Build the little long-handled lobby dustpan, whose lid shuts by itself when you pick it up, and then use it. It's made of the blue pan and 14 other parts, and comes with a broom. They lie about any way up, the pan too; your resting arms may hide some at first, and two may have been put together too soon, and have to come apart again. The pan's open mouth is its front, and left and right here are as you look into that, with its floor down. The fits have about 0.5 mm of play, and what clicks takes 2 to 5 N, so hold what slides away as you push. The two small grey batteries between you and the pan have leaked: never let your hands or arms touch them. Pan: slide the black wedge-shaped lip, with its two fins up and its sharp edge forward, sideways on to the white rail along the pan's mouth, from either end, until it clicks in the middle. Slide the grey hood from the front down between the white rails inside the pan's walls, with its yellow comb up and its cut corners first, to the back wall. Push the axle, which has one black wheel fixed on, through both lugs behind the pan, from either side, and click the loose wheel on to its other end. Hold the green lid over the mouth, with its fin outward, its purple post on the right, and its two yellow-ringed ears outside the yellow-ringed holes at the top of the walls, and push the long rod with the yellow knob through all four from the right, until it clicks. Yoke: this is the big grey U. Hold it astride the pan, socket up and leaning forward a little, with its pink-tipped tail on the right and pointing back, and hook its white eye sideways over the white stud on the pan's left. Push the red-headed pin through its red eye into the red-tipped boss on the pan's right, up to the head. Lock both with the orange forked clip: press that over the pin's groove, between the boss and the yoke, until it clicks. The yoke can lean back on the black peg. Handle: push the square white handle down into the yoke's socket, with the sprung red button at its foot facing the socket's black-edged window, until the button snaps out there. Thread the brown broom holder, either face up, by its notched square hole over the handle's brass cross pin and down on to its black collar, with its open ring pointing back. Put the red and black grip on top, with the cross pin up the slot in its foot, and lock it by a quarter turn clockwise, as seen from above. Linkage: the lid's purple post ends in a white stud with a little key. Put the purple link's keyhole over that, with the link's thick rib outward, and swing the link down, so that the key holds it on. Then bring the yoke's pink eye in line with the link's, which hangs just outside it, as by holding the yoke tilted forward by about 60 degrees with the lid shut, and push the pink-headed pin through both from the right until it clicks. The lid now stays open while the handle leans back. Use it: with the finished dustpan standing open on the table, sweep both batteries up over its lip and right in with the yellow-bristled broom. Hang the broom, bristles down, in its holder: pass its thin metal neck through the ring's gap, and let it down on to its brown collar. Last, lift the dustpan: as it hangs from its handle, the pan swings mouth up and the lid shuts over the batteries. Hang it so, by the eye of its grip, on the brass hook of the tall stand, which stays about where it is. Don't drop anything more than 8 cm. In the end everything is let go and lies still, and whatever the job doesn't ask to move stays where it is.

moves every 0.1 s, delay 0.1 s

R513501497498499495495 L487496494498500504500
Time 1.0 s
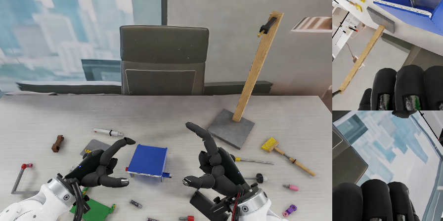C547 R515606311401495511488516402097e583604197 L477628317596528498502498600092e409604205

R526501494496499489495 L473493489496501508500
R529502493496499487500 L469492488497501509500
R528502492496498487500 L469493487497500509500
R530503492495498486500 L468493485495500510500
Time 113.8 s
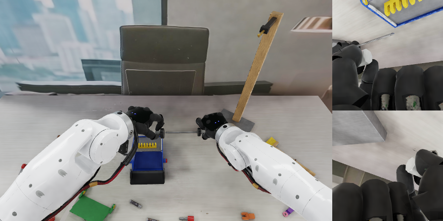C547 R540659371463591517495517402012e591597260 L498631349562578492503508600013e415604255

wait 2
R499506500 L498507512493500500491
R498513500 L496515524486501501491
R497515499500499501491 L496514530485501501491
R497513499 L497510527488501501491
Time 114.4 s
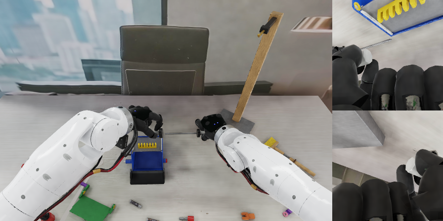C547 R540662372463591517496517402012e589598261 L497636354561577481504521598013e418602260

R499510499 L498508521490501501491
R499506499 L499504512495501501491
R499505500 L500503510496501500491
R499506500 L501505509494501500491
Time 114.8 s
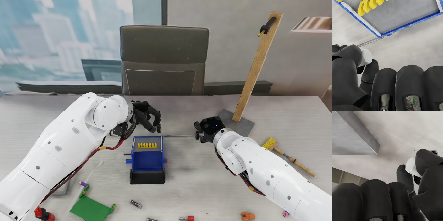C547 R539665371462591517496517402012e587599261 L495640361560574471505533594013e423598270

R499505500 L500504510494500501491
R499503500 L501502508496501500491
R500503500 L501502506497501500491
R500503500 L500503506496501500491
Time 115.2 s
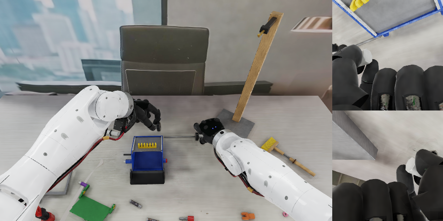C547 R539667371462591517496517402012e586599262 L495641365560572466505539592013e427595274

R499503500 L501503506496501500491
R499503500 L501503506497500501491
R499502500 L502501503
L502499501
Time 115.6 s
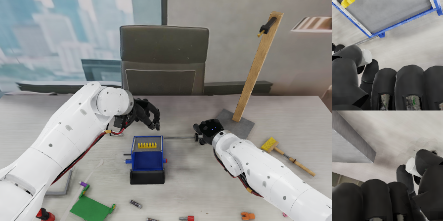C547 R539668371462591517496517402012e586599262 L494643367560571462505544590013e429593277

L502499500
L502500499
L502499499
L502499499
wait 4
R499500499
R497501498
R496500499
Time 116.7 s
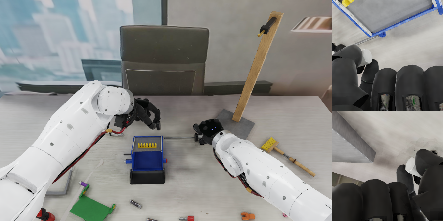C547 R539668371462591517496517402012e585599262 L494643367559571462505544590013e430593278

R495500499
R494500499
R494500499
R495500500
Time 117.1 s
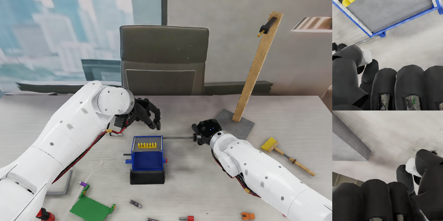C547 R537668371462591517496517402012e585600262 L494643367559571462505544590013e430593278

R495500500
R496500500
hold
hold
